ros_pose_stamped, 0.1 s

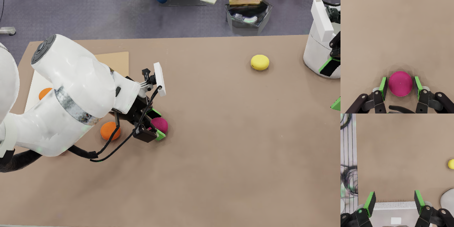R 419 -207 211, -2 35 -94, 100 4 0, 81. L 478 133 13, 12 -50 -86, -97 -25 1, 55. Camera -12 18 694, 61 10 -78, 7 -99 -8
right_pose: {position: {x: 0.4191, y: -0.2069, z: 0.2113}, orientation: {x: -0.682, y: -0.710, z: -0.121, w: 0.129}}
right_gripper: {position: 0.0810}
left_pose: {position: {x: 0.4780, y: 0.1327, z: 0.0131}, orientation: {x: 0.761, y: -0.591, z: 0.209, w: 0.166}}
left_gripper: {position: 0.0550}

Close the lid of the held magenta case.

right_pose: {position: {x: 0.4191, y: -0.2069, z: 0.2114}, orientation: {x: -0.682, y: -0.710, z: -0.121, w: 0.129}}
right_gripper: {position: 0.0815}
left_pose: {position: {x: 0.4780, y: 0.1328, z: 0.0159}, orientation: {x: 0.761, y: -0.591, z: 0.209, w: 0.165}}
left_gripper: {position: 0.0630}
